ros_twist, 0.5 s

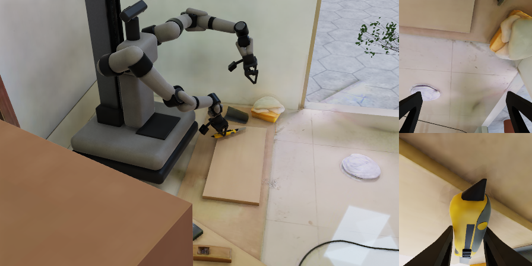R 329 244 62, 23 25 -94, -74 67 0, 32. L 448 368 348, 30 9 -95, -28 96 1, 89. Camera 843 -1511 1309, -28 77 -56, 94 34 0

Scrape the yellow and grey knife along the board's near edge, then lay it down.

right_twist: {linear: {x: -0.006, y: 0.031, z: -0.025}, angular: {x: 0.00, y: 0.00, z: 0.00}}
right_gripper: {position: 0.000}
left_twist: {linear: {x: 0.000, y: 0.000, z: 0.000}, angular: {x: 0.00, y: 0.00, z: 0.00}}
left_gripper: {position: 0.089}
